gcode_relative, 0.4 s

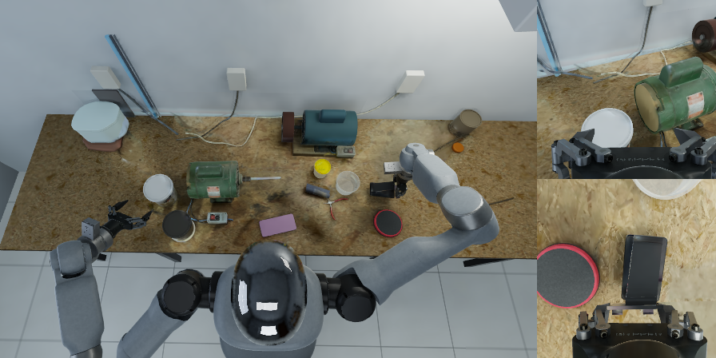R 444 -547 113, -1 -16 -99, 100 -3 0, 62. L 298 476 287, 75 -28 -61, -35 -94 -1, 102. Camera -26 3 1336, 38 0 -92, 2 -100 0

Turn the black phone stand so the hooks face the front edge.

T1 G91 G1 X-1.2 Y-0.7 Z-2.4 A0.1 B0.1 C-15.5 S50.9
